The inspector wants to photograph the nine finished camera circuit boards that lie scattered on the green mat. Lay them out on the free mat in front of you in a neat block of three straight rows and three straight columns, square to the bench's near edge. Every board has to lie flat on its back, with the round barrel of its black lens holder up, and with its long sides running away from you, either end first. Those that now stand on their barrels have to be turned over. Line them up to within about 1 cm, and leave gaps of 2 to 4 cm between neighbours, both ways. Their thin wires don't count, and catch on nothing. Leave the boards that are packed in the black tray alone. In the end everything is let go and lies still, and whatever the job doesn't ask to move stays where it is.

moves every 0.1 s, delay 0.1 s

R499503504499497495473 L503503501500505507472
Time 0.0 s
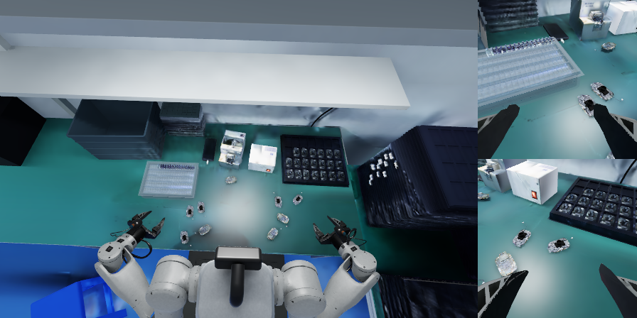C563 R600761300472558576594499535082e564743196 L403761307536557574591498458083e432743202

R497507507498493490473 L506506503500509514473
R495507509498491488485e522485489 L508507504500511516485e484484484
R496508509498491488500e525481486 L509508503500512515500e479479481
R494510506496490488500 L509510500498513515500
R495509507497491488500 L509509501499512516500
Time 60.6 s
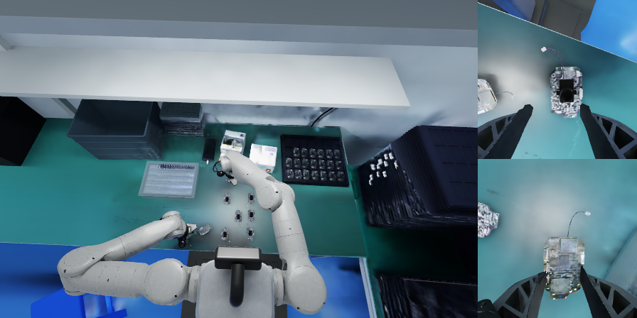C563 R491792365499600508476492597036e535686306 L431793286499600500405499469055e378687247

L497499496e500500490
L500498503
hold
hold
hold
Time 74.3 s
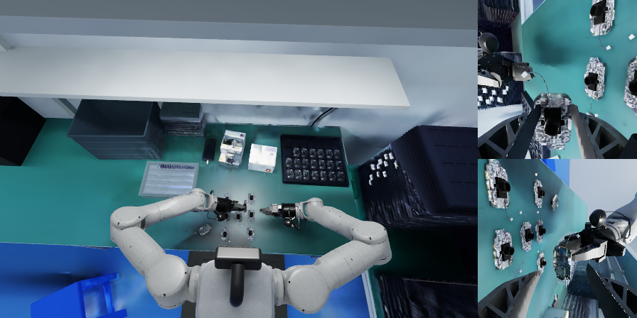C563 R529772311405530504470405502054e612689266 L510778317588547497453588501036e397703284

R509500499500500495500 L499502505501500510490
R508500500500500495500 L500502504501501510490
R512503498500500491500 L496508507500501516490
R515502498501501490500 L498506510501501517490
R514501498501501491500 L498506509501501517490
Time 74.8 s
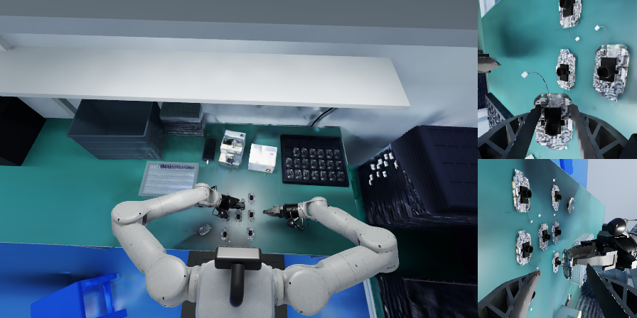C563 R535774310410543503457410502054e615686261 L508782321573569497431573501036e400699289

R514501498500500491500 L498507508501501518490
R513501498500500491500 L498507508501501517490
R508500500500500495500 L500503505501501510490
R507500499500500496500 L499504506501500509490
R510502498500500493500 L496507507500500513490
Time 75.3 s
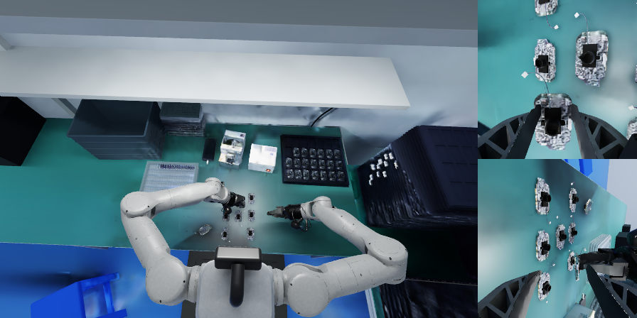C563 R541775308417555503445416503054e617684253 L506786324551586498414551502036e408695297

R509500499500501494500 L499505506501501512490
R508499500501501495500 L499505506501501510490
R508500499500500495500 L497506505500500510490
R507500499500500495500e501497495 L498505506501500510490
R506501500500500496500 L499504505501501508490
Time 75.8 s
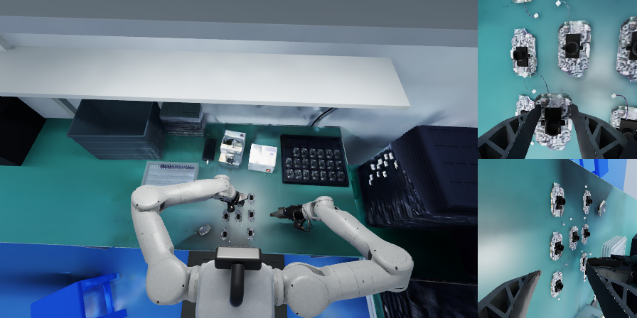C563 R546776307424565503435424503054e619683248 L504789328531595499405531503036e417693303

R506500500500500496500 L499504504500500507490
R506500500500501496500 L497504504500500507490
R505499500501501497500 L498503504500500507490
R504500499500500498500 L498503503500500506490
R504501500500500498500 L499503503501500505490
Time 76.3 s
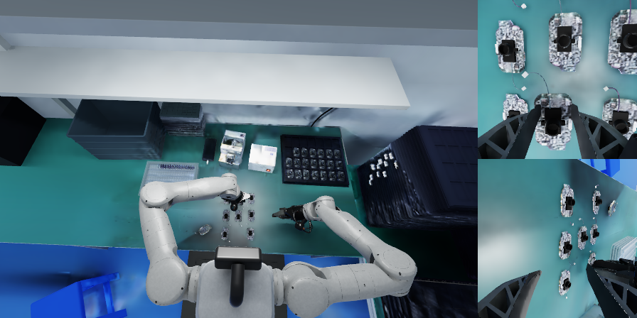C563 R548776306428569503431427503054e619683246 L504790329520598499402520503036e423692306

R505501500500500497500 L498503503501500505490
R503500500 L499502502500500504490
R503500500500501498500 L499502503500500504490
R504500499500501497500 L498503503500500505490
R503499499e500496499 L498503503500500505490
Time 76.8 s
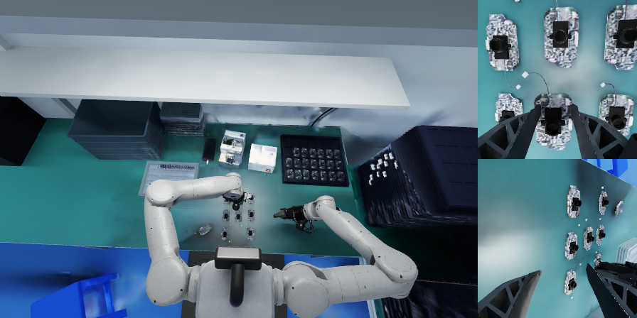C563 R550777306431572503428431503054e619683244 L503792330512599500401512503036e428692307

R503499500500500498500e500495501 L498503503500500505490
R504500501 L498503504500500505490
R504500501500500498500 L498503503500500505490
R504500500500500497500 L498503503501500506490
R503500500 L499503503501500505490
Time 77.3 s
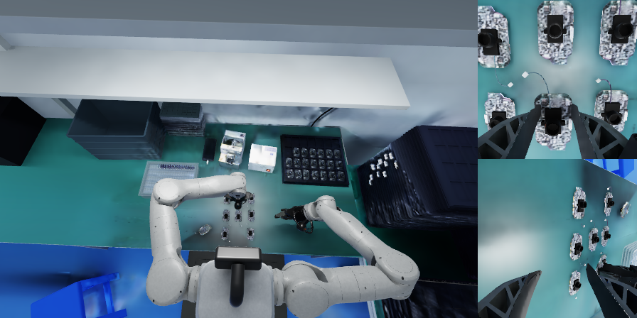C563 R552778305435576502424435503054e619682243 L502793332502600500400502503036e433692309

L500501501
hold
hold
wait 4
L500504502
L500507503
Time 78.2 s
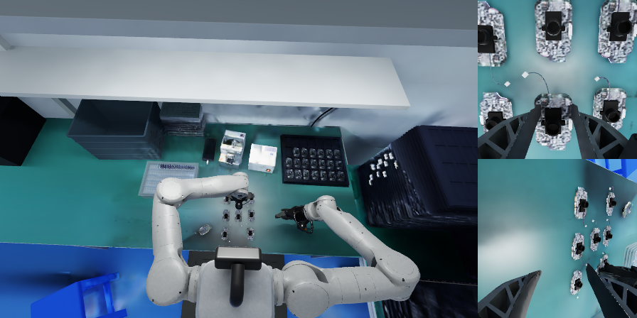C563 R552778305435576503424435503054e619683243 L502793332500600500400500503036e436692309

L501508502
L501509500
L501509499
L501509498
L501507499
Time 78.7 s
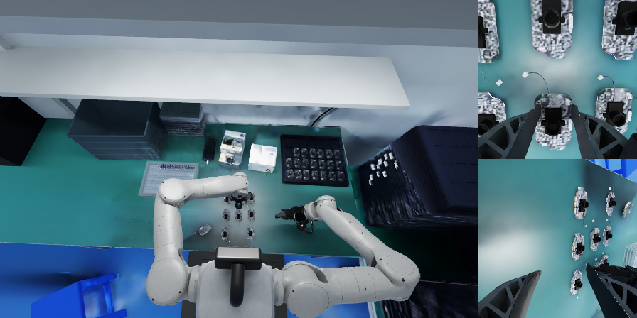C563 R552777305435576503424435503054e619683243 L502797333499600501400499503036e437694309

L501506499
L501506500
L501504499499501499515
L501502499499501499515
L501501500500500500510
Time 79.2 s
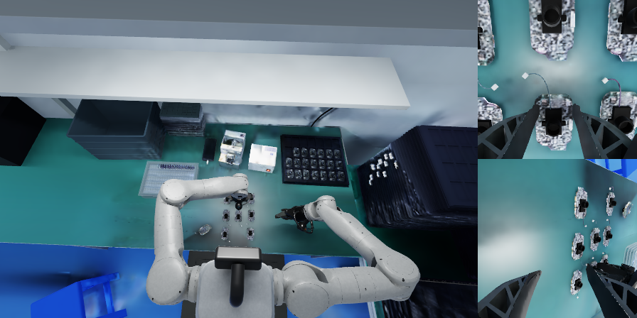C563 R552778305435576503424435503054e619683243 L502799333500600500400500503044e437695309

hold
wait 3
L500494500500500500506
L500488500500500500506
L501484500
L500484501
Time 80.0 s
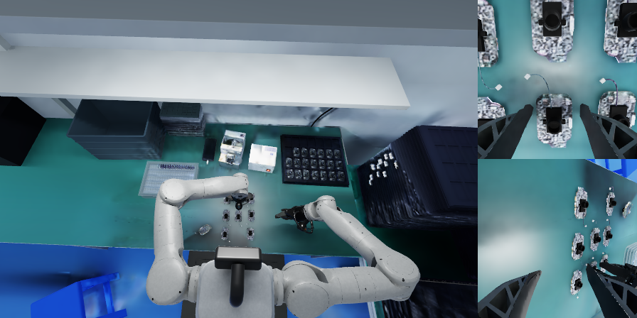C563 R552778305435576503424435503054e619683243 L502797332499600500400499503054e437694309

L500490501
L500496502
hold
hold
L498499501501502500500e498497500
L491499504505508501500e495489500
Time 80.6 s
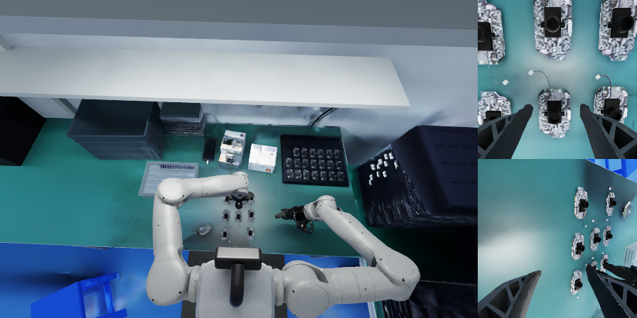C563 R552778305435576503424435503054e619683243 L502794333500600501400500504055e435690309

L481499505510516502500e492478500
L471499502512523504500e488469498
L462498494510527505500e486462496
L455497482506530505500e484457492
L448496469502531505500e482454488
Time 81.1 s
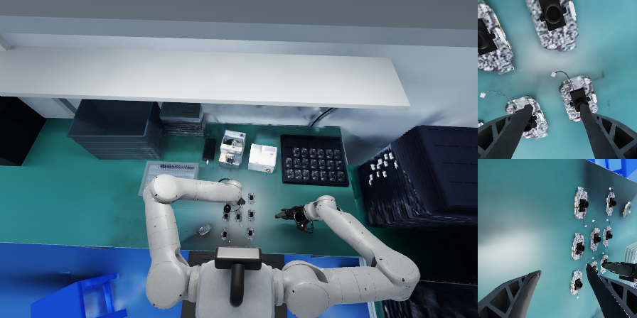C563 R552778305435576503424435503054e619683243 L490794332499599517409492540055e431679308

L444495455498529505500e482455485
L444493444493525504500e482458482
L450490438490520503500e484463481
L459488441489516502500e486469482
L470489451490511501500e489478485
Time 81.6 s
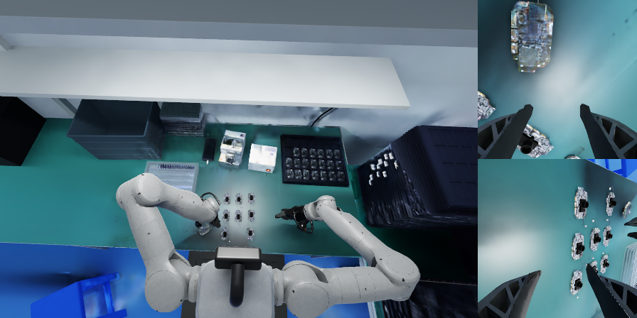C563 R552778305435576503424435503054e619683243 L464792305501600507438495578055e423659301

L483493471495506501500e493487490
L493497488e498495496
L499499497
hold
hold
